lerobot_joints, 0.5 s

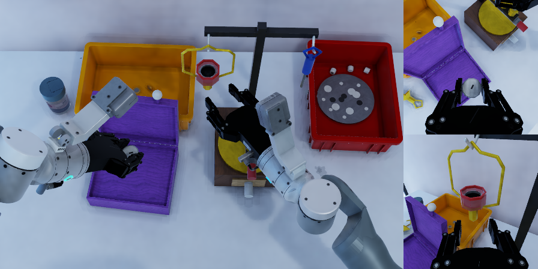R joints 37 19 -49 -93 40 20 -15, 587 71 211, 81 57 -14, 58 -82 0, 44. L joints -98 72 92 -107 -79 52 -18, 477 225 218, 45 -43 -78, -69 -72 0, 29. Camera 97 94 1056, 44 1 -90, 3 -100 0
{"right_j1.pos": 37.2, "right_j2.pos": 18.7, "right_j3.pos": -49.4, "right_j4.pos": -93.3, "right_j5.pos": 39.6, "right_j6.pos": 19.6, "right_j7.pos": -15.0, "right_grip.pos": 60, "left_j1.pos": -97.7, "left_j2.pos": 72.3, "left_j3.pos": 92.0, "left_j4.pos": -106.7, "left_j5.pos": -78.7, "left_j6.pos": 51.6, "left_j7.pos": -17.9, "left_grip.pos": 41}

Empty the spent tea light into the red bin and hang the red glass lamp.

{"right_j1.pos": 38.3, "right_j2.pos": 17.2, "right_j3.pos": -49.7, "right_j4.pos": -90.8, "right_j5.pos": 39.3, "right_j6.pos": 19.1, "right_j7.pos": -14.6, "right_grip.pos": 61, "left_j1.pos": -98.1, "left_j2.pos": 71.6, "left_j3.pos": 91.9, "left_j4.pos": -105.9, "left_j5.pos": -78.7, "left_j6.pos": 52.4, "left_j7.pos": -18.0, "left_grip.pos": 32}
